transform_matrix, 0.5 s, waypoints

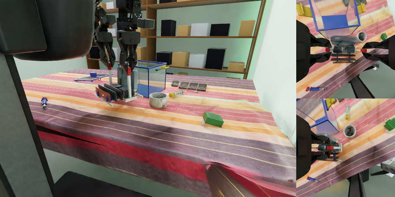R 265 -120 180, 5 9 -99, -86 51 0, 16. L 353 27 179, -16 -27 -95, -86 51 0, 16. Camera -361 -415 321, 88 28 -38, 31 -95 0
right matrix: -0.512 -0.857 0.050 0.265 -0.853 0.515 0.087 -0.120 -0.100 0.002 -0.995 0.180; gripper: 0.016
left matrix: -0.487 -0.858 -0.160 0.353 -0.815 0.513 -0.270 0.027 0.314 -0.001 -0.950 0.179; gripper: 0.016

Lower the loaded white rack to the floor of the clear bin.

right matrix: -0.494 -0.868 0.051 0.279 -0.863 0.497 0.089 -0.123 -0.103 0.000 -0.995 0.334; gripper: 0.000
left matrix: -0.480 -0.864 -0.155 0.366 -0.822 0.504 -0.266 0.025 0.307 0.000 -0.952 0.333; gripper: 0.000
